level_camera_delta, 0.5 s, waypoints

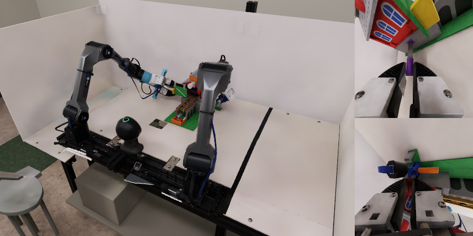R 177 618 1091, -3 81 58, -71 39 -58, 12. L -14 649 1191, 86 50 7, -36 71 -61, 17. Camera 840, 0 57 82, 100 0 0

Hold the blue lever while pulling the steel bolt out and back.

R512501493514501526488 L500500500500500500483
